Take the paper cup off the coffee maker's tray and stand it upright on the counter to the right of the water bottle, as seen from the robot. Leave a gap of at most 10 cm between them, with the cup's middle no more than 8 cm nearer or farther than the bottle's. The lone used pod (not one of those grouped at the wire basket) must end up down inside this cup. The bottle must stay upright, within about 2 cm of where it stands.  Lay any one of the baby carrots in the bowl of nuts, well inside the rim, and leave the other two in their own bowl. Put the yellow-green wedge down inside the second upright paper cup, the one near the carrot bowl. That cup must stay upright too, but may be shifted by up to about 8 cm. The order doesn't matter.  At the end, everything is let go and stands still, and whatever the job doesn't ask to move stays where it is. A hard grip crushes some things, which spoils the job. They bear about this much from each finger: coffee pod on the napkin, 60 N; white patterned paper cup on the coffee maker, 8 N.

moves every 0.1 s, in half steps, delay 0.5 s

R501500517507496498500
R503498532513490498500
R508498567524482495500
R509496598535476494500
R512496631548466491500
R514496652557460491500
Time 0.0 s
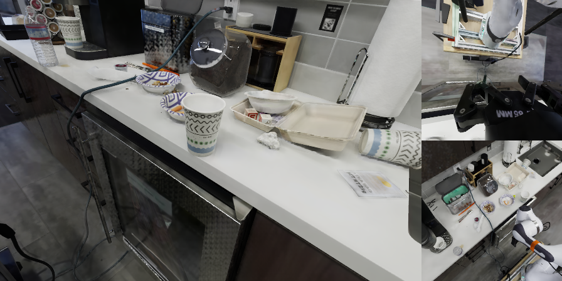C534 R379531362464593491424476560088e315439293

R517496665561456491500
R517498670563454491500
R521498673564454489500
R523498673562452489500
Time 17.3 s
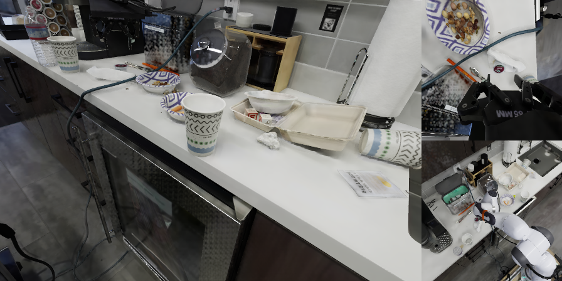C534 R429550451487594532407500463070e355438360

hold
hold
R496514505500504500500
R493530508500510500500
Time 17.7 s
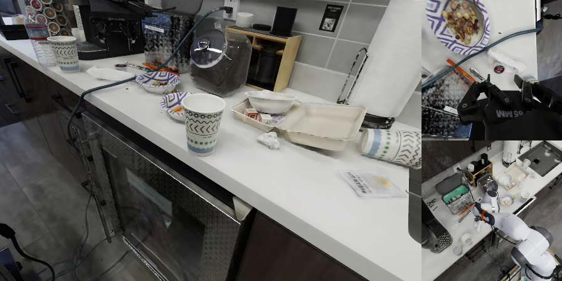C534 R429551451487594532407500463070e355439361

R491560518500516500500
R490584528502522501500
R489590530502518499500
R492588529502512499500
R496566522502508499500
R501544519504504499500
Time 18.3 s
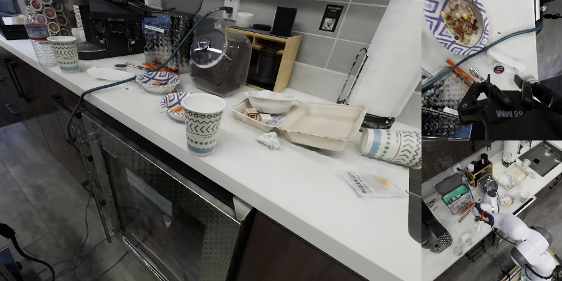C534 R429552451488594531406499465070e355439362

R508522515505504497500
R511510514507502498500
R509504511507502498500
R507504510507502498500
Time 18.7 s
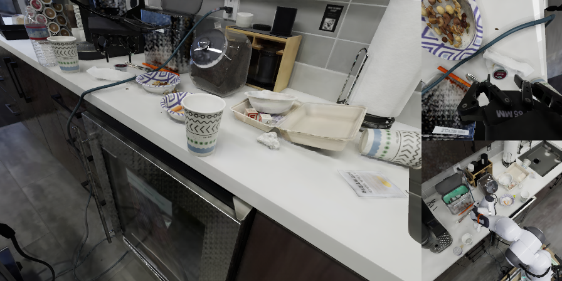C534 R426564454489595531404498471070e354443368

R507504510507502498460
R507506510506502500460
R505506506506500500460
R505504504504498499460
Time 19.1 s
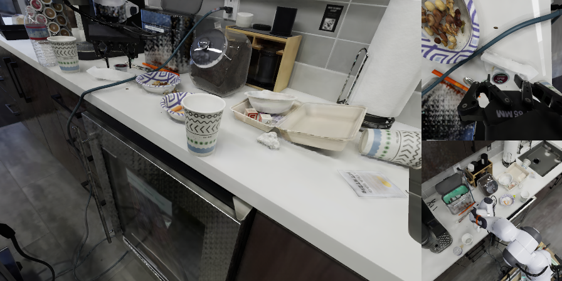C534 R426568455490595530404499472070e354445371

R504502501502498499460
R500502500500498500460
R500484500500500500460
R498466499
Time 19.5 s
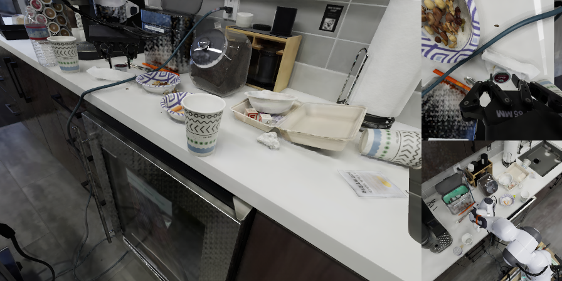C534 R426568456491594532404499474054e355445371

R492428500
R487394496
R448372493498510501490
R408364488497516503490
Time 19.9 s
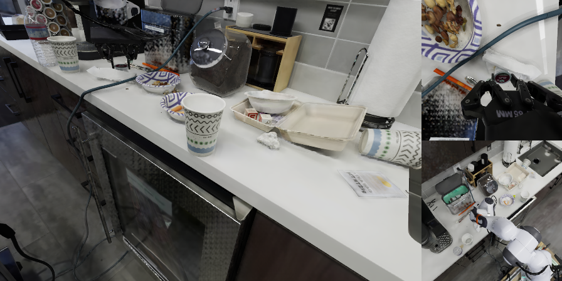C534 R427568456491594533404500473050e356445371

R369376485498520506490
R346394478498524508490
R341410475498526506490
R341420473498526506490
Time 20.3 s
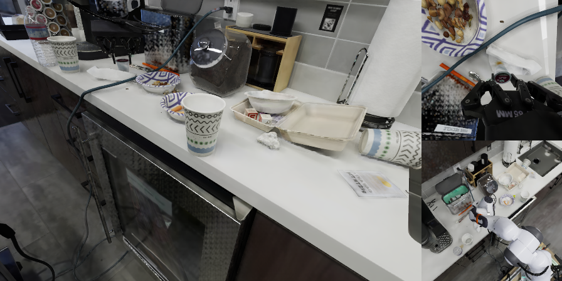C534 R428561458493594534404502473050e355443368

R340436478501526504490
R338450484501528504490
R351474488501526504490
R365494490499524502490
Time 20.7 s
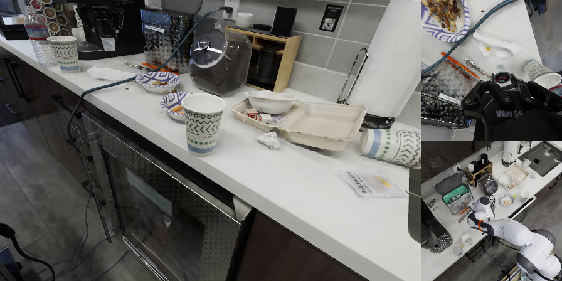C534 R414543462496594534402502482050e350435355

R401506488499518502490
R431510486498514499490
R464508481498510499490
R483504478498506499490
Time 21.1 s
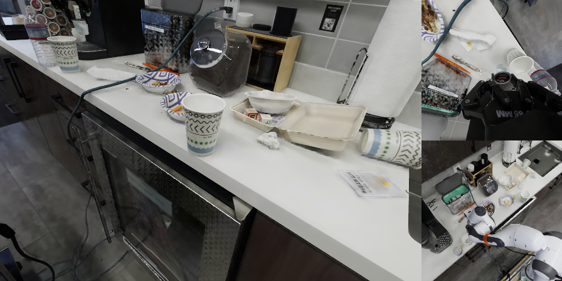C534 R392533463499594534400501494050e348431341

R494502477
R496500478
R496500478
R496500478
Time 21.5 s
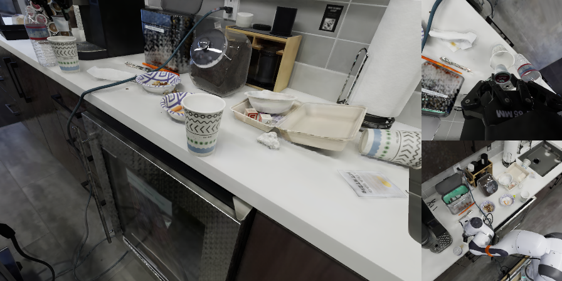C534 R377533465500594535400500502050e346430337

R495500480
R496500484
R496498491
hold
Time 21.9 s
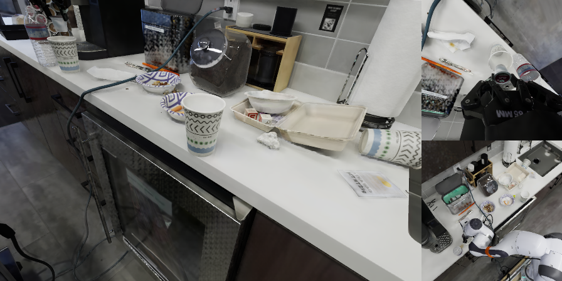C534 R376534465501594535400500503050e346430337

hold
R501502504
R501502504
R501502504
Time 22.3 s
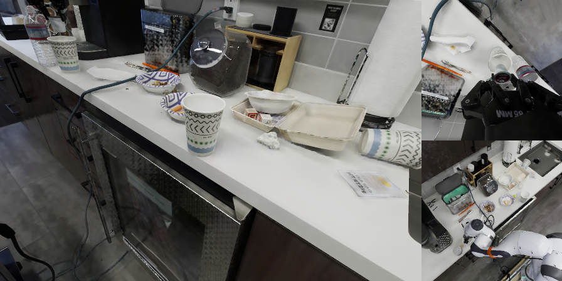C534 R376534462501594534400500504050e347430335

R503502503
R503502503
R503502503
R503502503
